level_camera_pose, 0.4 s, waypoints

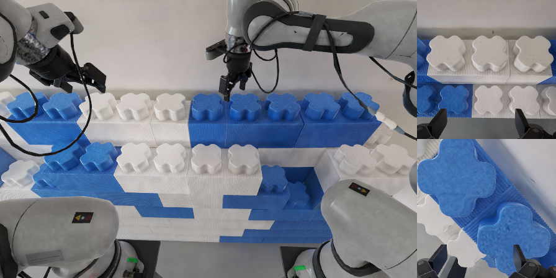R 89 445 615, 0 100 1, 68 -1 73, 89. L -336 316 468, 2 88 47, 100 0 -3, 90. Camera 1603, -1 74 67, 100 2 0
R522611404500600501568499573089 L416579367502588547600500497090

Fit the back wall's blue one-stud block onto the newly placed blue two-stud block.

R508614405500600500570501571089
